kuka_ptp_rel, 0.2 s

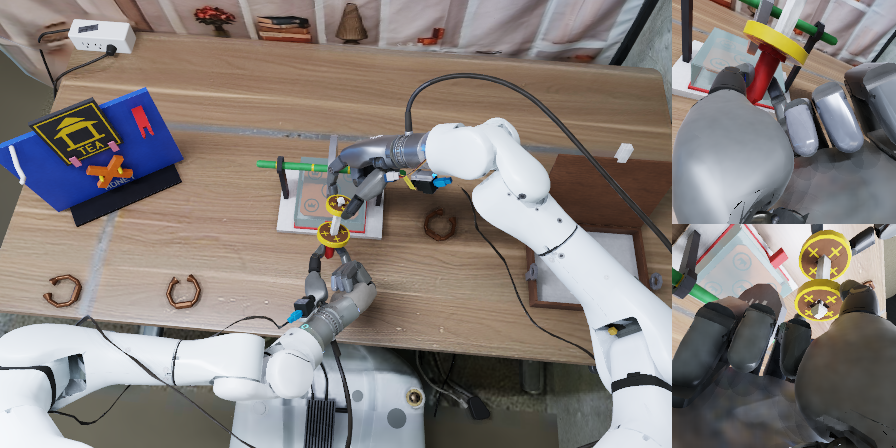R joints -7 -48 -49 -108 -1 -14 58, 494 -11 220, -45 22 -87, -87 -34 36, 45, tips -65 -137 233, -64 -196 232, -28 -136 138, -7 -141 132, 7 -153 121. L joints 13 47 92 -136 137 -39 -46, 447 13 123, 97 25 7, 26 -93 -28, 15, tips -61 155 218, -62 180 219, -32 148 126, -15 158 120, 5 161 111. Camera 110 -17 1036, 39 2 -92, 5 -100 0

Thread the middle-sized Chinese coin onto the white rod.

R: PTP_REL {A1 -1.38, A2 -0.24, A3 -0.47, A4 -0.78, A5 -0.64, A6 -0.04, A7 -1.27}
R: GRIP(0.0)
L: GRIP(0.0)
